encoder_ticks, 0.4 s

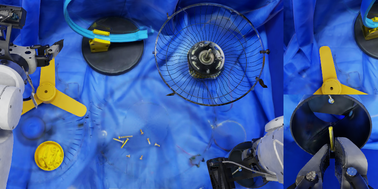R joints -123 93 87 -130 -9 -7 -2, 268 -251 145, 1 -1 -100, 98 18 1, 5. L joints 69 -77 -84 -105 74 1 -62, 553 237 207, 79 -12 -61, -16 -99 -1, 120. Camera 186 4 1022, 27 -1 -96, -3 -100 0
649,3106,3041,565,1948,1970,2026,5,2838,1176,1095,855,2885,2057,1345,120

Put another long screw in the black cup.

494,3100,3040,633,1954,2048,2042,0,2838,1176,1095,855,2885,2057,1345,120
